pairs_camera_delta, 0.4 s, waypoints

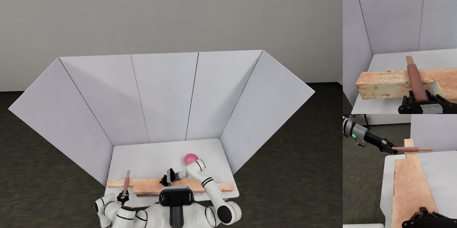R -85 569 1183, -72 47 50, -3 -75 66, 0. L -369 625 1130, -2 -30 95, 100 -1 2, 30. Camera 1421, 1 -66 -75

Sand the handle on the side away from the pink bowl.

R: position x=+3 y=+2 z=+2 rotation rx=+0.1 ry=+0.6 rz=-0.4 | L: position x=+27 y=-3 z=+1 rotation rx=+0.3 ry=+0.1 rz=-0.1 grip=-30
